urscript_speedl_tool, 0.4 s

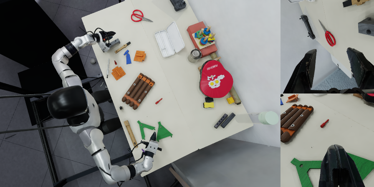R 82 919 -62, 28 37 89, 95 1 -30, 0. L -176 912 552, 71 53 46, -58 81 -4, 46. Camera 1040, 0 98 19, 100 0 0

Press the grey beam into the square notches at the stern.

speedl(in_tool([0.000, 0.000, 0.000, 0.00, 0.00, 0.00]), a=5) # right
rq_move(255) # right
speedl(in_tool([-0.004, 0.039, -0.027, -0.08, 0.11, 0.68]), a=5) # left
rq_move(107) # left
